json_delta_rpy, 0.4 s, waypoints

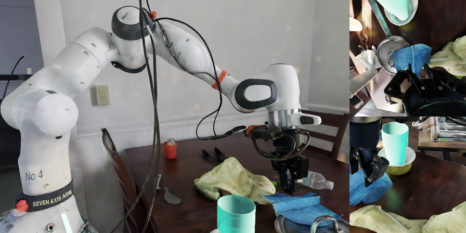R 492 -441 142, -13 -18 -97, 56 80 -23, 49. Camera -139 -618 475, 69 69 -20, 70 -71 -4

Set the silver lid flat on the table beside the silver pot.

{"arm": {"position": {"x": -59.8, "y": -88.0, "z": 17.7}, "rotation": {"roll": 9.7, "pitch": -6.6, "yaw": -1.2}}}
